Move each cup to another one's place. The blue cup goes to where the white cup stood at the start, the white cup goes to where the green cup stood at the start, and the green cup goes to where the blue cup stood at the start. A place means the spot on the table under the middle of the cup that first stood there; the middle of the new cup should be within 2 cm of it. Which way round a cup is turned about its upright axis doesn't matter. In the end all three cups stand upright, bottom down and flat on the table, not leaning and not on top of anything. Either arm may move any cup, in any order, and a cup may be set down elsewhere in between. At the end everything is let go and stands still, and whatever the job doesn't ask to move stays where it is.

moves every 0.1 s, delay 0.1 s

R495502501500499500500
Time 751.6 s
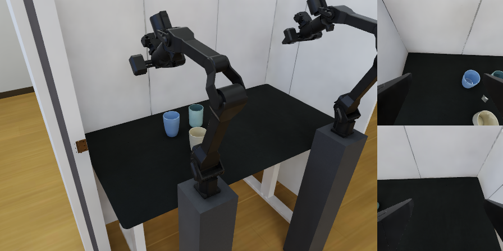C533 R615600578464562570589501546086 L467600497459562567585500553086

R480506502499495499500
R459514502498490499500
R438521500498485498500
R421530493497480498500
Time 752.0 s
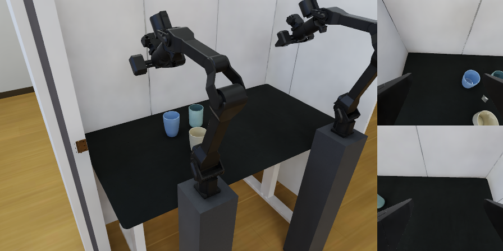C533 R601606579456564563582501557086 L467600497459562567585500553086

R407538482497477497500
R398547467497475496500
R394556450497473496500
R399561432497473496500
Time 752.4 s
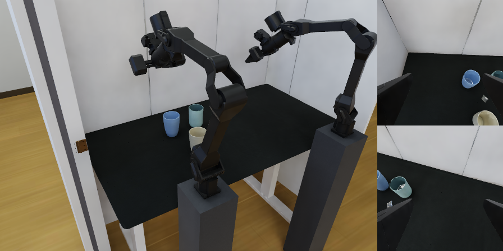C533 R562625567442570542559501581086 L467600497459562567585500553086

R409565419498473495500
R422566409498474495500
R438565406499476496500
R454560410499479496500
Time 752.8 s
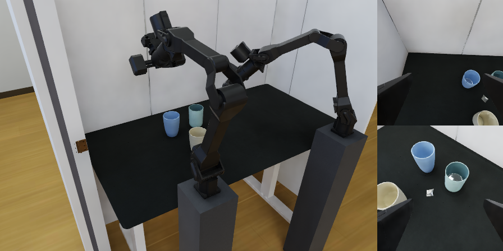C533 R530652532436575517526500597086 L467600497459562567585500553086

R469551421500482497500
R481537441500487498500
R491522465500492499500
R496507487500497500500
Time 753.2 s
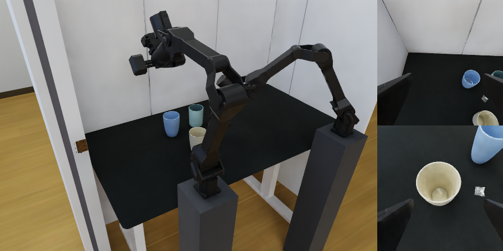C533 R522668508437577505507500600086 L467600497459562567585500553086

R499501498
hold
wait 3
R495503499
R491508500
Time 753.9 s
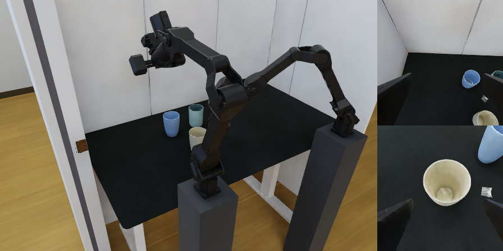C533 R521669507437577504506500600086 L467600497459562567585500553086

R490512500
R490513500
R490511501
R493507501
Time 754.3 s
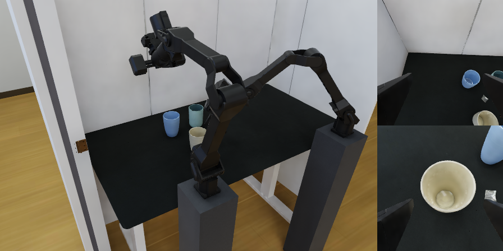C533 R517674507437577503506500600086 L467600497459562567585500553086

R494508500
R492510500
R490512500
R490512500
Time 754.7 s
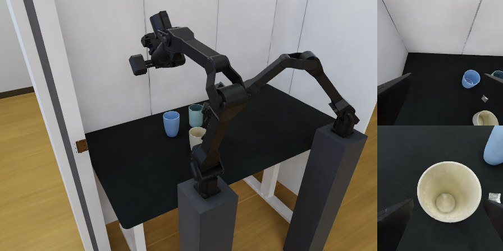C533 R514677507437577503506500600086 L467600497459562567585500553086

R490511500
R492509500
R493508500
R493507500
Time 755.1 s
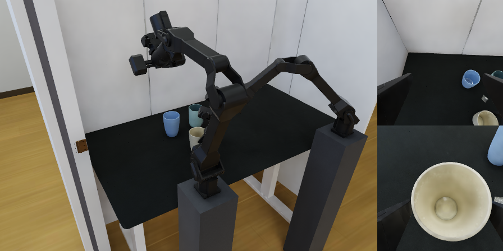C533 R511681507437577503506500600086 L467600497459562567585500553086

R494505500
R497504499
R499502499500500500494
R500501500500500500494
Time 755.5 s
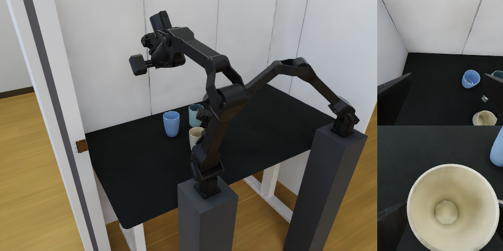C533 R509683507437577503506500600082 L467600497459562567585500553086

R500501500500500500488
R500501500500500500488
R500501500500500500488
R500500500500500500488
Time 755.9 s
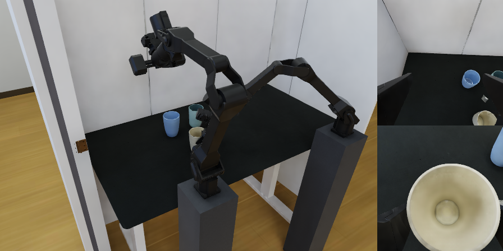C533 R509683507436577503506500600073 L467600497459562567585500553086

R500500500500500500488
R500501500500500499494
R500500500500500500494
R500496500500500500494
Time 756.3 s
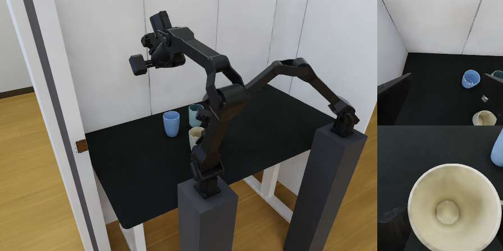C533 R509683507437577503506500600072 L467600497459562567585500553086

R500492500500500500504
R500487500
R500484500
R499482500
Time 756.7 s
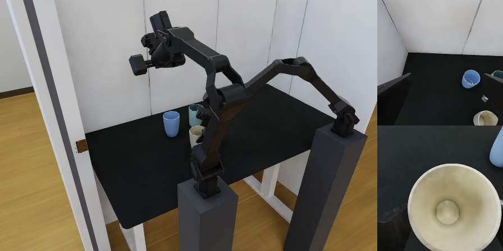C533 R509680507437578503506500600072 L467600497459562567585500553086

R499482500
R500483500
R500487500
R499493500
